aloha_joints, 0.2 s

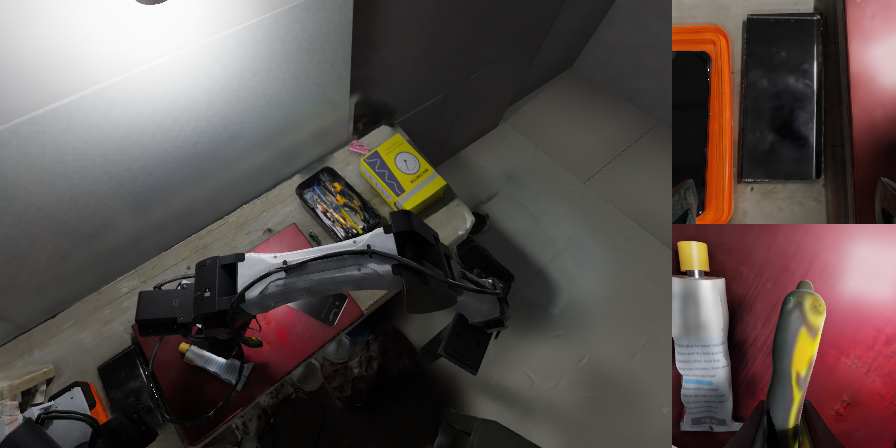R joints 38 128 118 -69 5 28, 389 -23 104, 21 5 -98, 18 -98 -1, 17. L joints -14 105 81 -37 4 7, 441 188 119, 47 -19 -86, -38 -92 0, 85. Camera 152 3 759, 25 -41 -88, -86 -52 0
[-0.244, 1.830, 1.422, -0.638, 0.075, 0.130, 0.87, 0.670, 2.238, 2.063, -1.196, 0.093, 0.482, 0.17]

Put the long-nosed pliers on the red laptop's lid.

[-0.244, 1.830, 1.422, -0.638, 0.075, 0.130, 0.87, 0.680, 2.283, 2.025, -1.174, 0.082, 0.478, 0.03]
